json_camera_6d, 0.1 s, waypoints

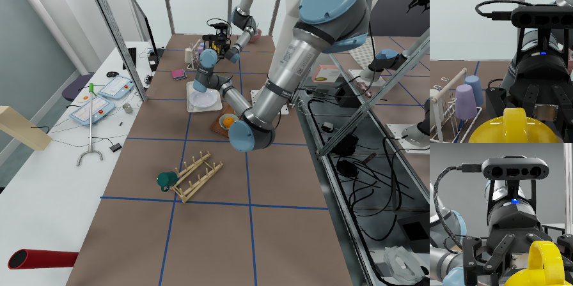R 19 -566 1045, -15 81 -56, -99 -12 9, 32. L -13 -530 1018, 5 -50 87, 100 4 -4, 69. Camera 914, -1 -57 -82
{"right": {"position": [0.019, -0.566, 1.045], "rotation": [-0.008, -0.572, -0.820, -0.989, -0.119, 0.093], "gripper": 0.032}, "left": {"position": [-0.013, -0.530, 1.018], "rotation": [0.020, -0.867, -0.497, 0.998, 0.045, -0.037], "gripper": 0.069}}

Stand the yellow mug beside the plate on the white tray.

{"right": {"position": [0.019, -0.560, 1.042], "rotation": [-0.013, -0.578, -0.816, -0.989, -0.113, 0.096], "gripper": 0.033}, "left": {"position": [-0.013, -0.531, 1.019], "rotation": [0.017, -0.869, -0.494, 0.998, 0.041, -0.037], "gripper": 0.028}}
